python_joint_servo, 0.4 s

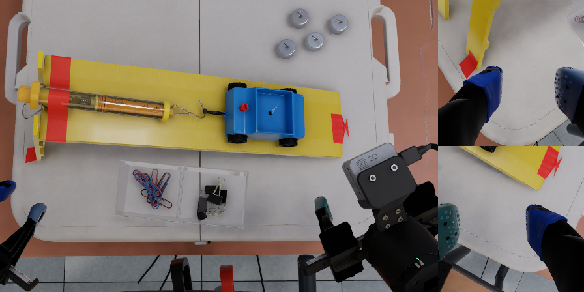R joints -20 38 -7 111 29 7 -35, 231 -161 126, 51 26 -82, 44 -90 -1, 45. L joints 16 -51 19 90 -33 -18 -3, 223 210 95, 61 -42 -68, -56 -83 0, 39. Camera 204 -35 638, 16 3 -99, 1 -100 -2
right.servo_j([-0.341, 0.669, -0.122, 1.937, 0.510, 0.121, -0.617])
right.gripper.move(0.045)
left.servo_j([0.283, -0.896, 0.340, 1.576, -0.571, -0.307, -0.053])
left.gripper.move(0.039)

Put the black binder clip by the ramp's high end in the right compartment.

left.servo_j([0.287, -0.901, 0.337, 1.565, -0.566, -0.308, -0.063])
left.gripper.move(0.040)
